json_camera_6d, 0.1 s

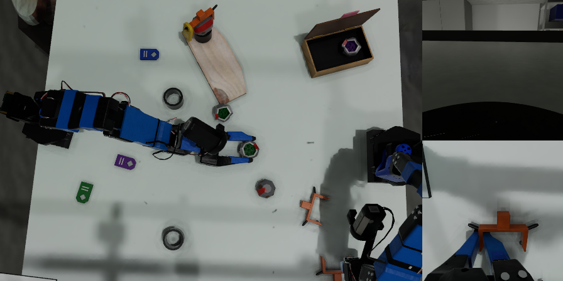R 254 239 679, -1 17 98, -100 1 -1, 4. L 69 20 705, 97 20 14, 18 -97 17, 36. Camera 722, 0 -16 -99
{"right": {"position": [0.254, 0.239, 0.679], "rotation": [0.015, 0.985, -0.173, -1.000, 0.014, -0.008], "gripper": 0.004}, "left": {"position": [0.069, 0.020, 0.705], "rotation": [-0.166, 0.141, 0.976, 0.178, -0.969, 0.170], "gripper": 0.036}}

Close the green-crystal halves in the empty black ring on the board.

{"right": {"position": [0.254, 0.239, 0.679], "rotation": [0.014, 0.985, -0.173, -1.000, 0.013, -0.008], "gripper": 0.017}, "left": {"position": [0.069, 0.020, 0.705], "rotation": [-0.163, 0.141, 0.977, 0.179, -0.969, 0.170], "gripper": 0.049}}
